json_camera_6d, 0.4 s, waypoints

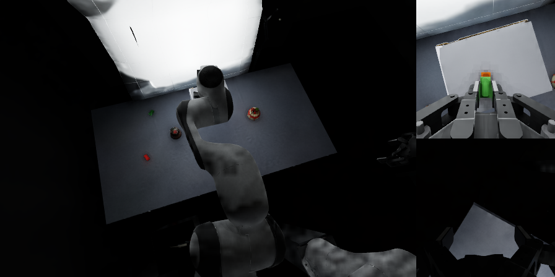R 694 52 771, -13 21 97, -65 72 -24, 85. L 1 -185 898, -2 -2 100, 100 -2 2, 15. Camera 1009, 0 -32 -95
{"right": {"position": [0.694, 0.052, 0.771], "rotation": [0.747, 0.664, -0.048, -0.653, 0.717, -0.242], "gripper": 0.085}, "left": {"position": [0.001, -0.185, 0.898], "rotation": [-0.022, -1.000, -0.021, 1.000, -0.022, 0.019], "gripper": 0.015}}

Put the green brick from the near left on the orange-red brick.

{"right": {"position": [0.694, 0.051, 0.771], "rotation": [0.747, 0.663, -0.052, -0.653, 0.717, -0.244], "gripper": 0.085}, "left": {"position": [0.003, -0.194, 0.904], "rotation": [-0.018, -1.000, -0.022, 1.000, -0.018, 0.011], "gripper": 0.000}}
